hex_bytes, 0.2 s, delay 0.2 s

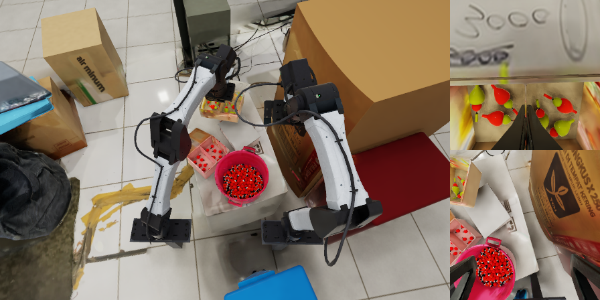R 170 610 438, 2 88 48, 100 0 -4, 98. L -23 750 622, 10 95 28, 97 -2 -25, 2. Camera 914, -2 88 47, 100 2 0

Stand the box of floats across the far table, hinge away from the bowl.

80080080080080080000084E71C84082E80375EFFF
